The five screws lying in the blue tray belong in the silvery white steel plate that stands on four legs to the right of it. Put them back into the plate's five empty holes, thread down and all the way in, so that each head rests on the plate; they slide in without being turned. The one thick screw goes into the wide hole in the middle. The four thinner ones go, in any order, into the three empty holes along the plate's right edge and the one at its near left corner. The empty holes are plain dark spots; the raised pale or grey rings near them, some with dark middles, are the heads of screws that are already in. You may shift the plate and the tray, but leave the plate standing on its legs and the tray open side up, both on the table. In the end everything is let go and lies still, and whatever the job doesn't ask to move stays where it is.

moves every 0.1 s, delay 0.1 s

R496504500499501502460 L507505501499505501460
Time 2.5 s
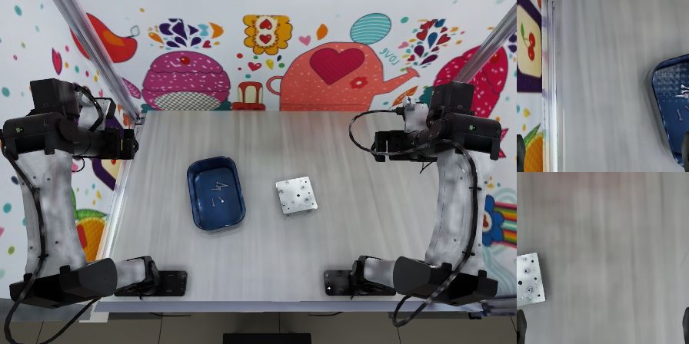C563 R584655347497590544600502503098 L416652345501588548600499500098

R491508499497502504460 L513509503497510503460
R483515498495503506460 L523517504495517505460
R477518499494504509464 L529522506495521506460
R474520499494506510476 L531527507494523507468
R473519499494507511493 L531528507494524507488
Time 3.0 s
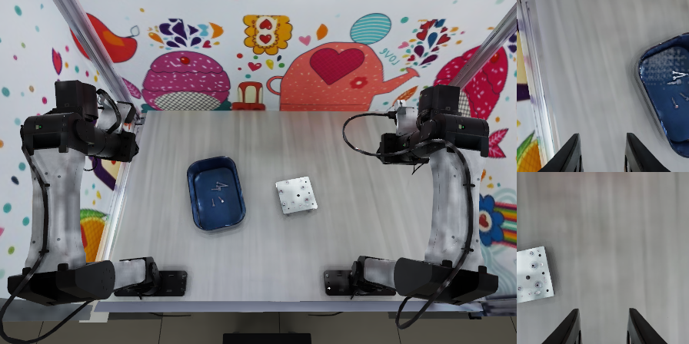C563 R580660346493592538600507502027 L424658346506590543599501483023

R471520498494507511500 L530529506494524508500
R471519498494507511500 L529529506494524508500
R471519497494507511500 L529530506494524508500
R472519497494507512500 L528530506494524508500
R472519497494507512500 L528531505494524508500
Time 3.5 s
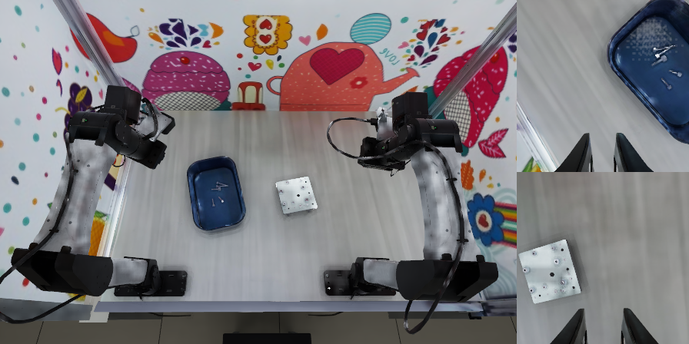C563 R570669346485594531598518494024 L438669348511594533588506453017

R471518496494507512500 L527532505495524508500
R470518496494507512500 L526533505495525508500
R470518496493507512500 L525534504494525507500
R470518495493507512500 L524535504494525507500
R471519496492507512500 L524536503494525507500
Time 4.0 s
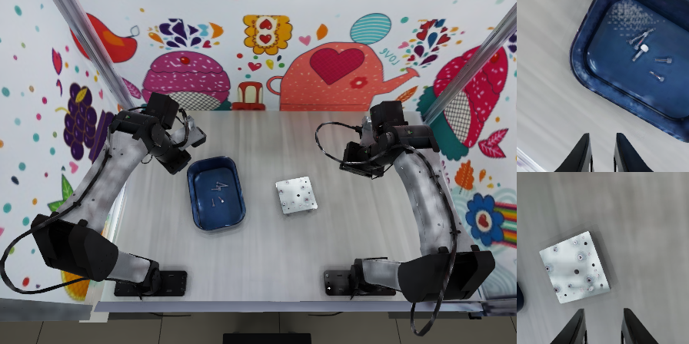C563 R560677346475593526595529486023 L450683350511597521569508428017

R471520495492507511500 L522537502494526507500
R470520496491506511500 L520538502494526507500
R478514496493505509500 L512526501496519506500
R482511496493505508500 L509525500497517505500
R484509497495504508500 L508523501498516504500
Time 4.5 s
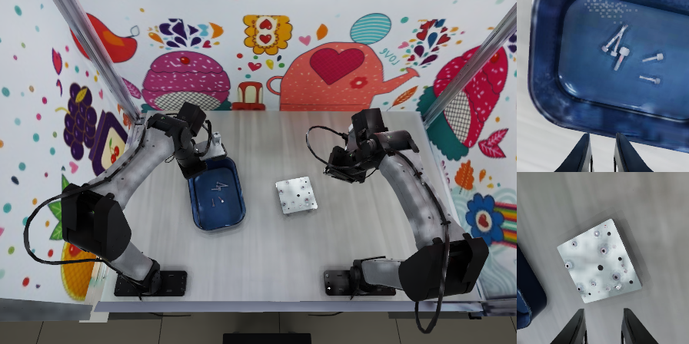C563 R551684345467592520590538477023 L458696351509599511545506411017

R484509497495503508500 L508526500496517505500
R488507496495502506500 L506520499496513504500
R489505497495502506500 L504517499497513503500
R490504498496502506500 L503515500498512503500
R490504498496502506500 L503516499497513503500
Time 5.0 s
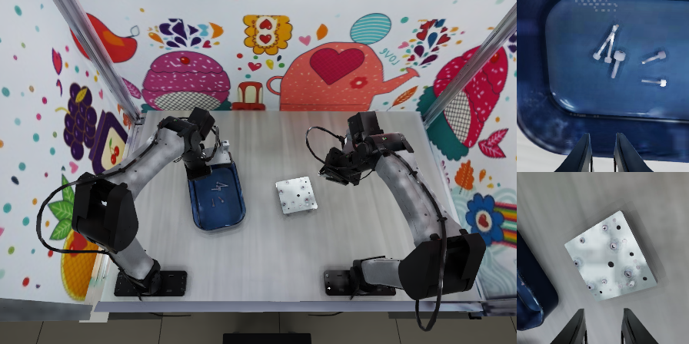C563 R548687345462591518586542472023 L460703352506600507530504405017

R492503497496502505500 L503515498497512503500
R492503498496502505500 L502513499498511503500
R493502498497501504500 L502510499499508502500
R495502499498500503500 L501510499498511503500
R495502499 L501511498496514504500
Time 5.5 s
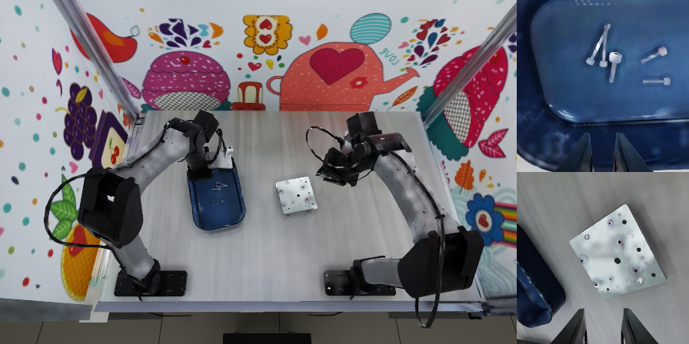C563 R546687345458590516584545469023 L461707352504600504519503402017

R496502499 L501512498495517505500
R496502499 L502507500497513503500
R497501499 L502501502500509501500
R498500499 L503497504501505500500
L503496504501503500500
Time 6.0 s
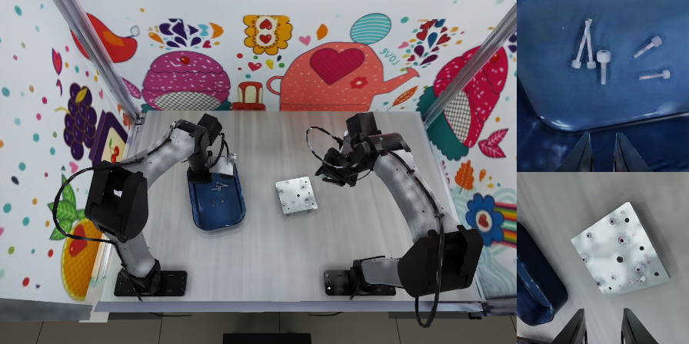C563 R546688345457589515583546468023 L460711351500600499507499400017

L503496504501503500500
L503496504
L502498502
hold
hold
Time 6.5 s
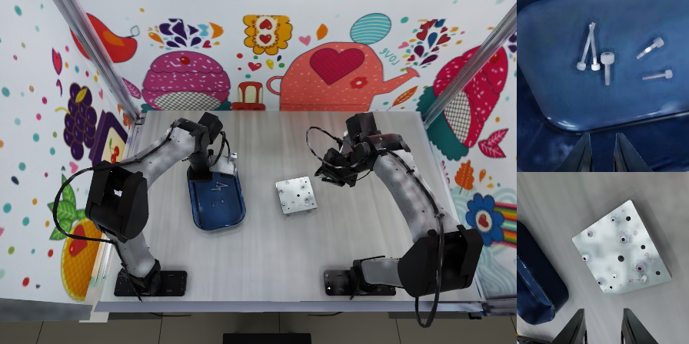C563 R546688344456589515583546468023 L461710352500600500504500400017

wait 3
L503510498500499500500
L505519497500498500500
L505524494500497500500
L502526490498496501500
L500523490497496501500
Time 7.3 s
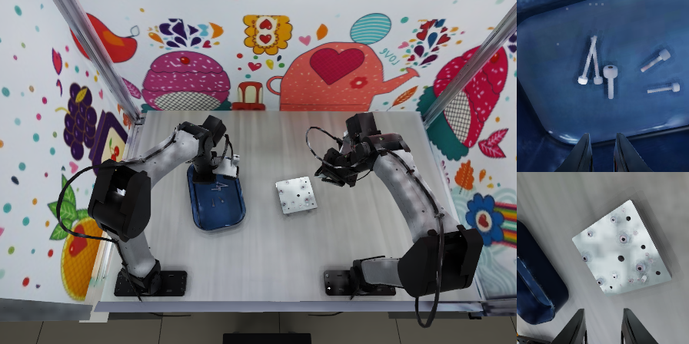C563 R545688344456589515583546468023 L463714352501600501503501400017

L499520492498496501500
L499518492498496501500
L499516492498497501500
L498513493498497501500
L497513494498497501500
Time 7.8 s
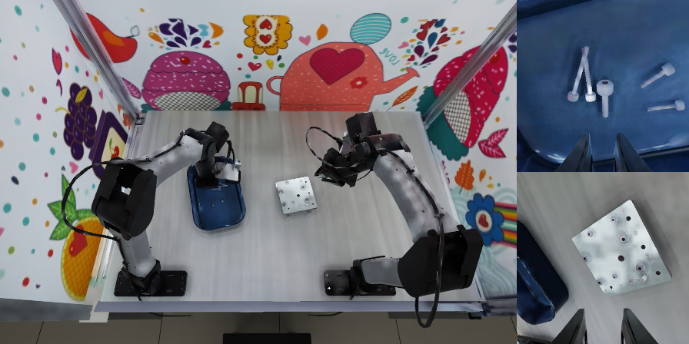C563 R545688344456589515583546468023 L464719351500600501504501400017

L497514494499497501500
L497516494498497501500
L496514493498497501500
L497510493498498501500
L497507493
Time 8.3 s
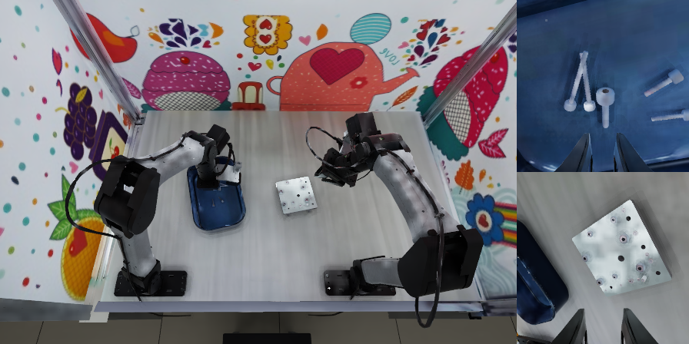C563 R545688344456589515583546468023 L464722351500600501505501400017

L497507494
L497507494
L497506494
L497505496
L498503498
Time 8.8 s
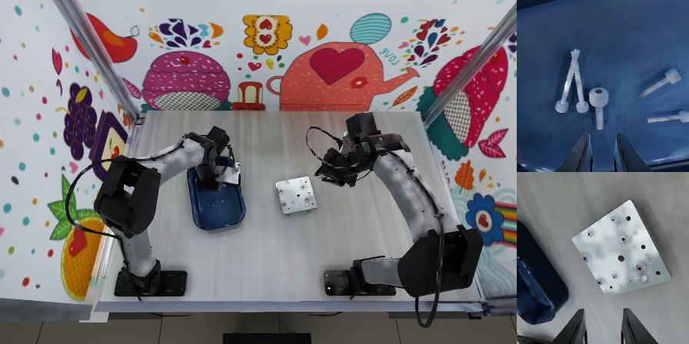C563 R545688344456589515583546468023 L464723350499600499505500400017

hold
hold
hold
hold
L500502501
L500504502
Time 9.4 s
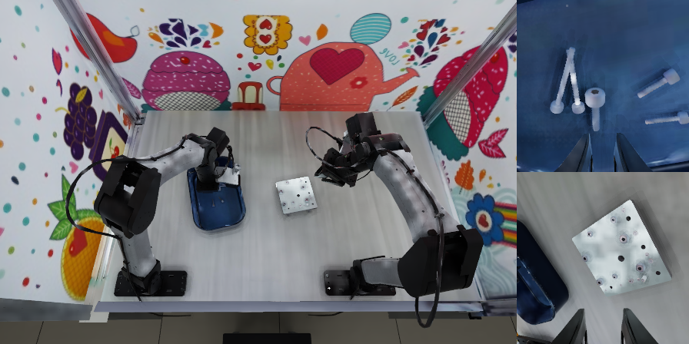C563 R545688344456589515583546468023 L463724349499600499506499400017

L500506501499499500500
L500507499
L500507499
L500506499498500500500
L499506499
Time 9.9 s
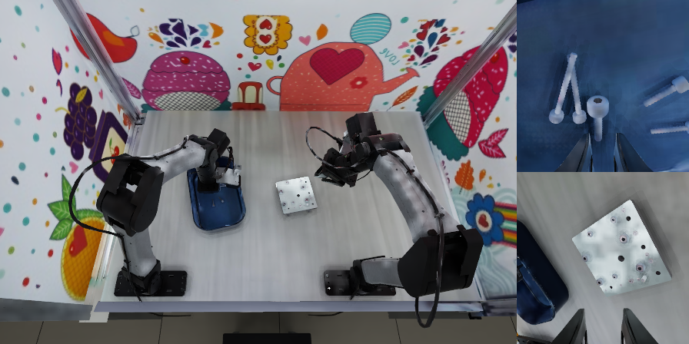C563 R545688344456589515583546468023 L463726350499600499507499400017

L500506500
L500505500499500500500
L500506500
L500507499498500500500
L500508499
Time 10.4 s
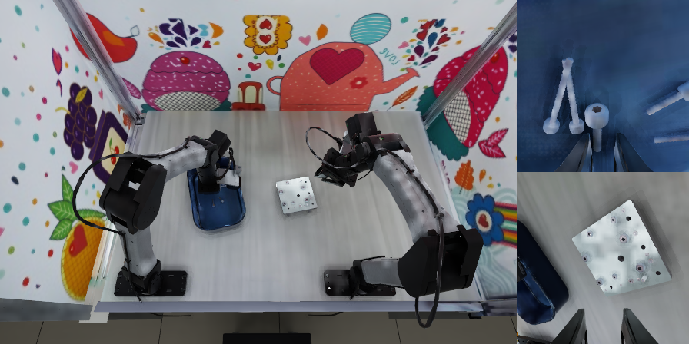C563 R545688344456589515583546468023 L463728349498600498507498400017

L500500500500500500500
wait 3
L499501500
L499502500
L500502500500500500483
L500502500500500500483
L500502498
L499502498
L499502498
L500502498
L500502497
L499502498
L499502498
L500502498
L500502498
L500502498
L500502498
R487500498501500504500 L500496500500500499497
R474499496502500507500 L501491502502500499497
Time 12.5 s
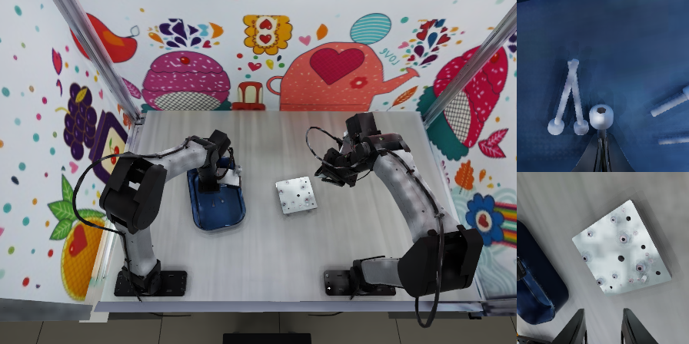C563 R545688345456589515583546469023 L464728350499600499507499400004

R463499493502501510500 L502487502501502499497
R457497490501502512500 L502484502501504499497
R456497489500503513500 L502480504500506499497
R470498491498503510500 L503480507502505498497
R471499491497503510500 L507475513503506492497
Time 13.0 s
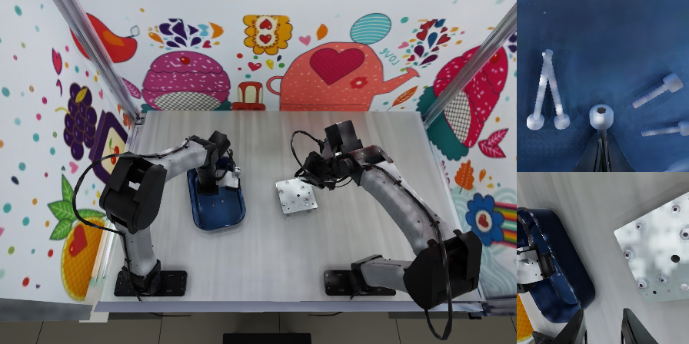C563 R530688343447582521578557475023 L463728347497600494506494400004

R466500493499503511500 L508470513502506487497
R458500491500502512500 L509465514501506482497
R471500491497503508500 L510468515503505484497
R473502492497503508500 L513466514504506482497
R468503496499503509500 L513462512504506481497
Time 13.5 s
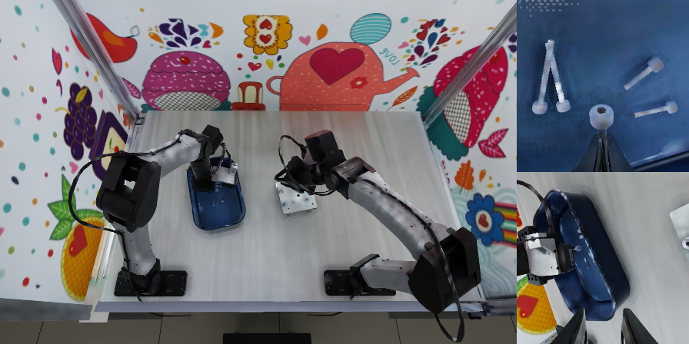C563 R515688342436573523570568477023 L462725347506599488501488401004

R461506495500503510500 L513458512504506479497
R475508496497503506500 L513461514506505482497
R476515498496504504500 L515460514507506481497
R470516502498504506500 L515458511506506480497
R463518500499503507500 L514456511505506478497
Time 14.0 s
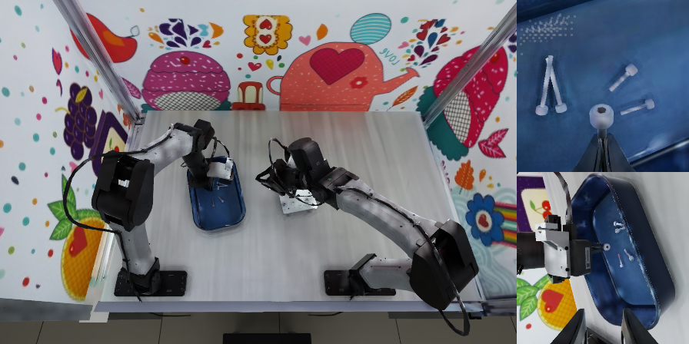C563 R501687341426562527559579482023 L464720347521596481495481402004

R476519499496503504500 L513460513507505481497
R482520502496504500500 L516461512508505481497
R482517505497504499500 L518463508507505481497
R480516505498503498500 L518463508507504481497
R482511506498502499500 L517464509507504482497
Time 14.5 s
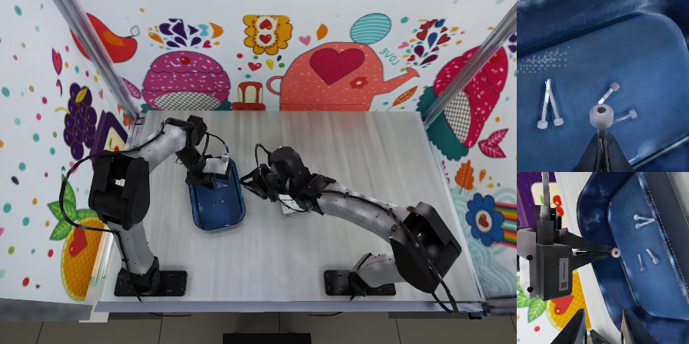C563 R490693340423558526555581480023 L466715346537590476489478403004

R486502508 L514466510508503485497
R486497510 L514469509510506488497
R486497510 L514471508511507490497
R486499509 L515472507513509491497
R487500509 L515472507513510491497
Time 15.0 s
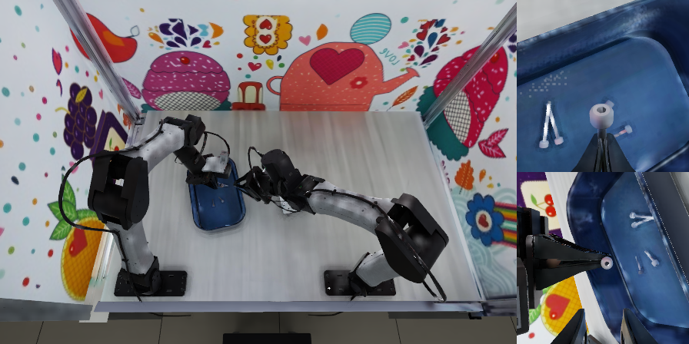C563 R486697340424559526555580479023 L469712345544586474483479404004

R489498509 L515473506513509492497
R491496508 L515474506515512491497
R493494508 L515474505517515491497
R493494507 L513475505515513492497
R493494507 L510477505512509493497
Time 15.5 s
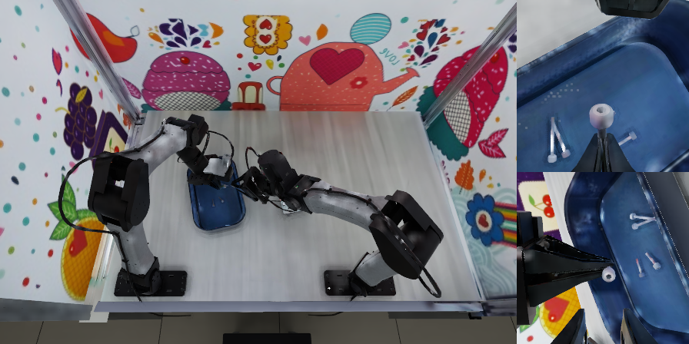C563 R485698341424560526556580478023 L472711345545586474471487405004

R494495507 L508478505510506494497
R495496506 L508478505509504494497
R497498503 L508478505508503494497
R499500502 L508478505508503494497
R500500501 L507481505507502495497
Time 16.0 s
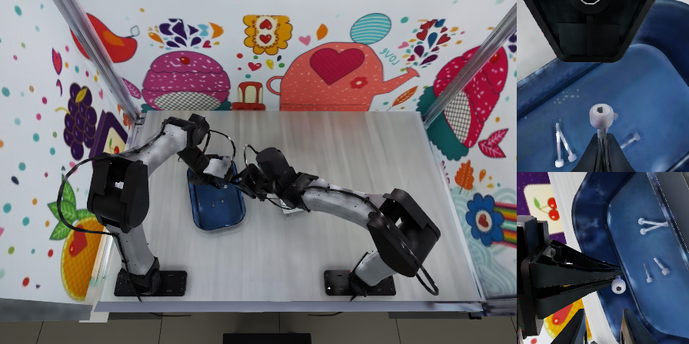C563 R483697343424559527555581479023 L472709345546585476466492406004

L505487504505502497497
L503493504503501498497
L502496504
L501498503
L500498503
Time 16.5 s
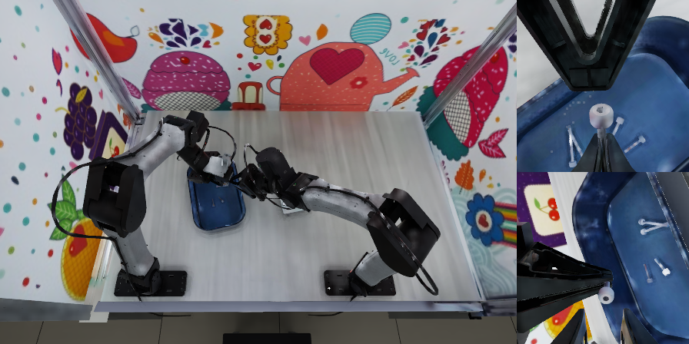C563 R483697343424559527555581479023 L474706345549585479464497407004

L500500501
hold
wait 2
R495503501501500501500
R490505502502499501500
R490509500
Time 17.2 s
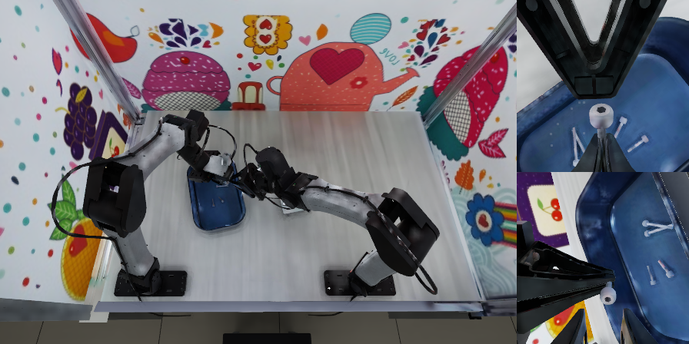C563 R482697343423557528554582480023 L474705346549585479464498407004

R492509499501499501500
R493506500
R494507499501499501500
R495510498
R495510498
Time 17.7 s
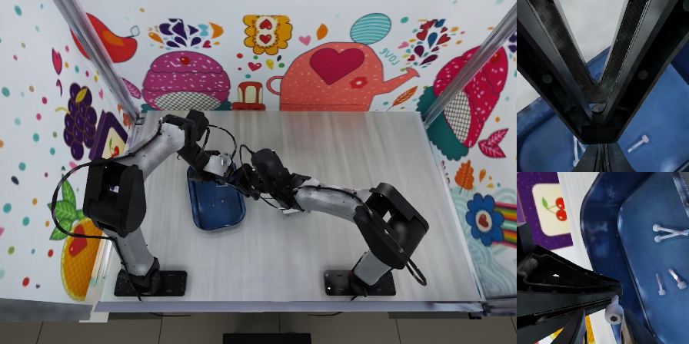C563 R478698345421554528551584482023 L474705346549585479464498407004

R496509498500499500500
R497508498
R498507497 L502498498
R499506496 L504498497498499497497
R500507496 L504498498498499497497
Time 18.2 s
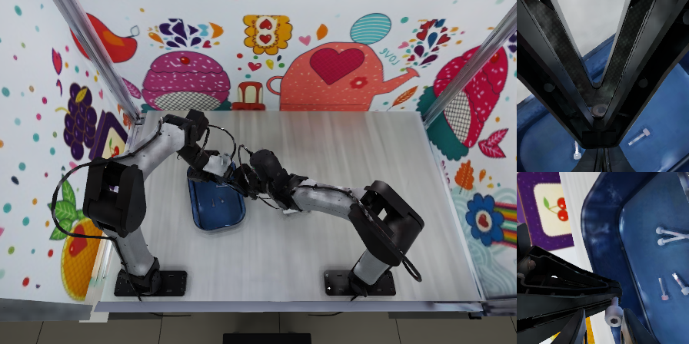C563 R477699345420553529551585483023 L473706347547586481464499407004

R500506496 L504498498498500497497
R500507496 L504498498498500497497
R500506496 L504498499499500497497
R500507496 L504498499
R500507496 L505498498
R500507496 L504498498
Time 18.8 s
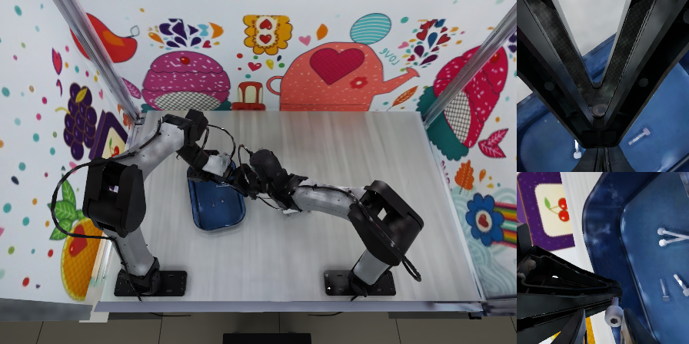C563 R477699345420553529550585484023 L473706347547586481464499407004

R504505494498499497500 L504498499
R506504493497500496500 L505498498
R508503492497500496500 L505498499
R510502491497500496500 L504498499
R511502490496500495500 L502499500
R512502490496500495500
R508496494 L493504502501500505497
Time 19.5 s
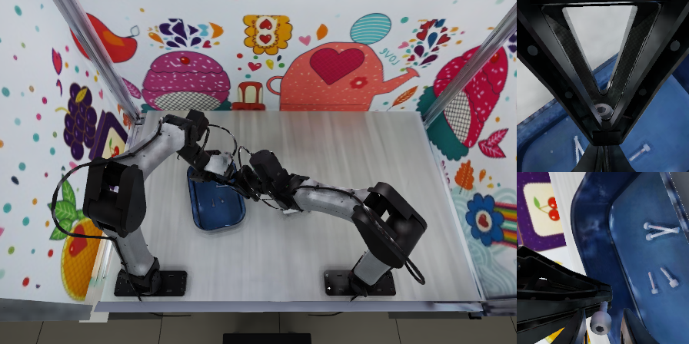C563 R479701344423558527555581480023 L476704346553582478464499407004

R505491497 L489507504502500507497
R505492498 L489507504502500507497
R505492498 L489507504502500507497
R505492498 L489507504502499507497
R504493498 L490506503502500507497
R503494499 L493504502501500505497
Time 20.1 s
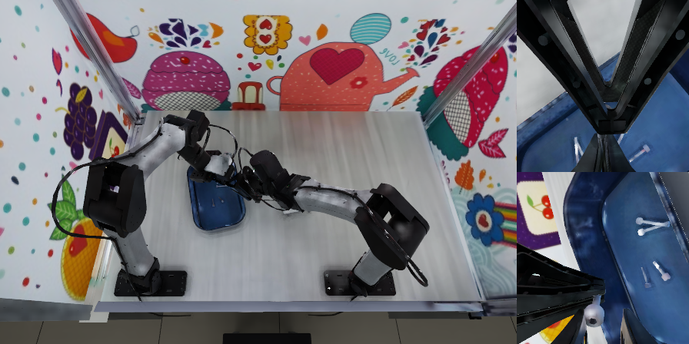C563 R480700343424559526556581479023 L476705346552583479464499407004

R503499499 L496502502
R503502499
R502503500
R501502500
hold
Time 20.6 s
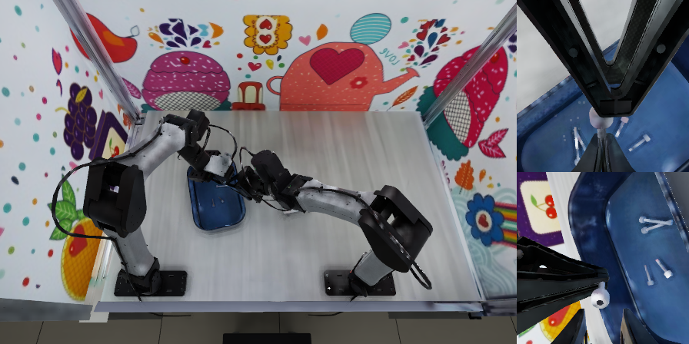C563 R480699342424559527555581480023 L474705346548585480463499407004

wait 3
R499501503500500501500
R497503505501500502500
R496504506
R494508505501500501500
R493512504
R494514503500499500500
R496513503
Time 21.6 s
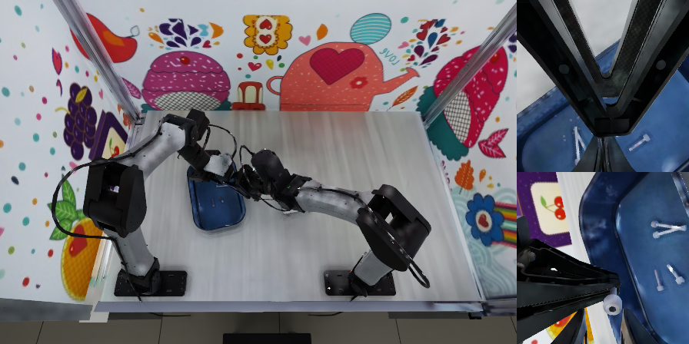C563 R479698344422555528552583482023 L474705346548585480463499407004

R497511502
R498512501
R498512501
R498511501
R499510500
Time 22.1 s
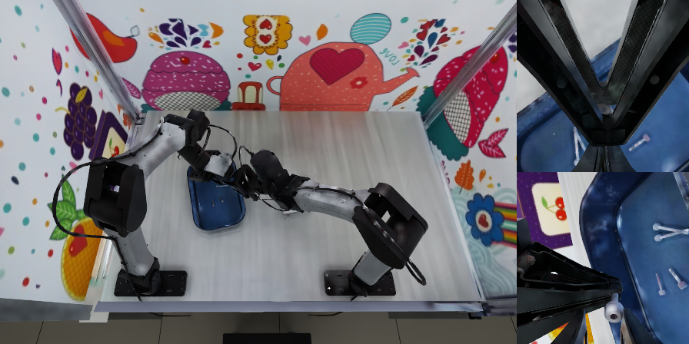C563 R478699344421554529552584483023 L474706346548585479463498407004

R500508500 L502498499
R500506500 L502497499
hold
R499497499
R500497500
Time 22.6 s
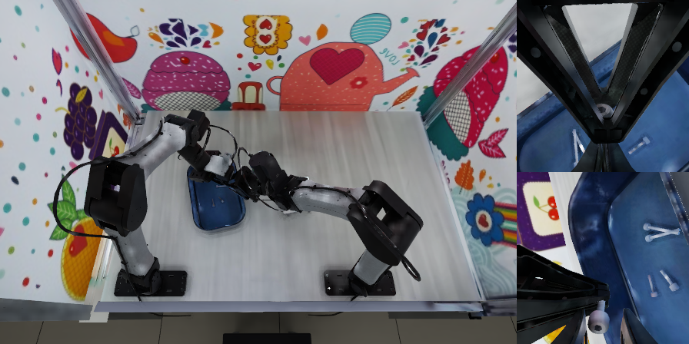C563 R478702344422556527553583482023 L475706346549585479463498407004

R500497500
R500497500
R500497500
R500497500
R500497500
R500497500
R500497500
R500497500
R500497500
R500498500
R500498500
R500498500
R500498500
R500498500
R500498500
hold
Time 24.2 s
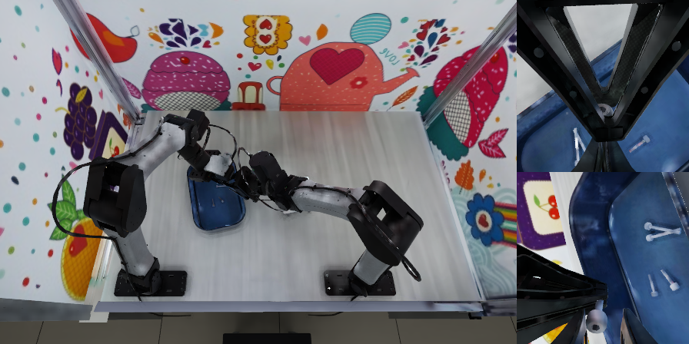C563 R478702344422556527553583482023 L475705346549585479463498407004

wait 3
R500498502
R500496503501501501500
R500495503
R500496503
R500497503
R500499503
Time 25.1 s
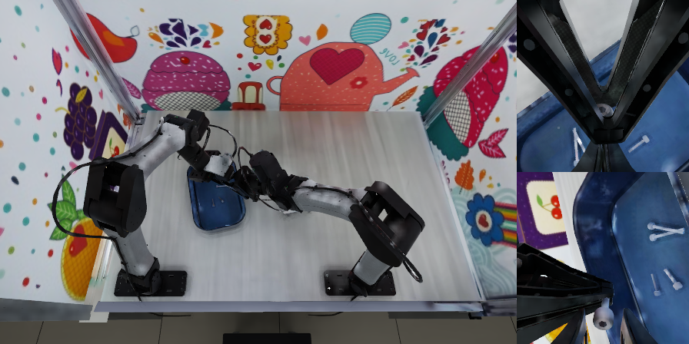C563 R478701344421555528553583483023 L474705346549585479463498407004

R500499503
R500498503
R500499502
R500499503
R500499502
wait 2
R500500501500500500477
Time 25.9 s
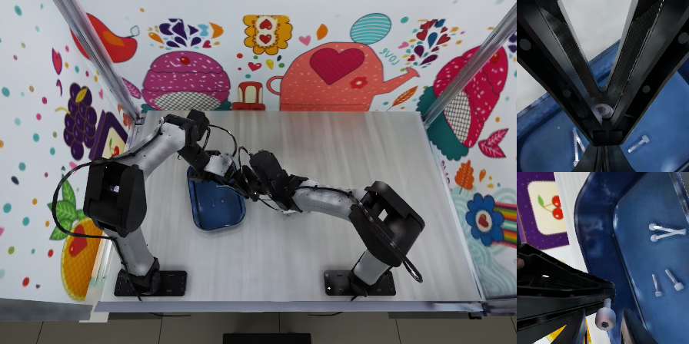C563 R478701344421555528552583483023 L474705346549585479463498407004

R500499501500500500477
R499498501500500501492
R499499501500500501492
R499499501500500500492
L500501500500500500514
R499499501 L500501500500500500511
R499499501 L500501500500500500507
